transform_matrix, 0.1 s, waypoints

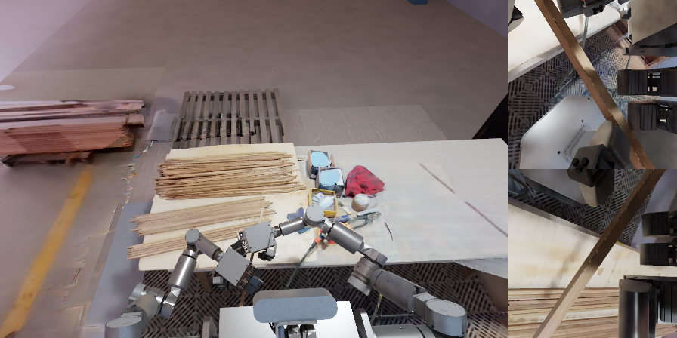R 384 74 177, 2 8 -100, -26 -96 -8, 43, tips -60 -65 138, -69 -115 136, -45 -132 134, -5 -90 65. L 253 91 179, -6 -21 -98, -26 -94 22, 7, tips -57 97 113, -56 112 111, -27 121 112, -11 105 33. Camera -105 78 1239, 67 -3 -74, -5 -100 -1
right matrix: 0.966 -0.258 0.024 0.384 -0.259 -0.962 0.080 0.074 0.003 -0.084 -0.996 0.177; gripper: 0.043; thumb: -0.060 -0.065 0.138; index: -0.069 -0.115 0.136; middle: -0.045 -0.132 0.134; ring: -0.005 -0.090 0.065
left matrix: 0.963 -0.261 -0.061 0.253 -0.268 -0.941 -0.209 0.091 -0.003 0.217 -0.976 0.179; gripper: 0.007; thumb: -0.057 0.097 0.113; index: -0.056 0.112 0.111; middle: -0.027 0.121 0.112; ring: -0.011 0.105 0.033

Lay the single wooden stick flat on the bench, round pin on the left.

right matrix: 0.966 -0.258 0.018 0.386 -0.259 -0.963 0.073 0.075 -0.001 -0.076 -0.997 0.178; gripper: 0.045; index: -0.069 -0.114 0.135; middle: -0.044 -0.131 0.133; ring: -0.005 -0.090 0.064
left matrix: 0.966 -0.251 -0.059 0.255 -0.258 -0.944 -0.207 0.092 -0.004 0.215 -0.977 0.179; gripper: 0.005; thumb: -0.057 0.095 0.114; middle: -0.027 0.120 0.112; ring: -0.011 0.105 0.032
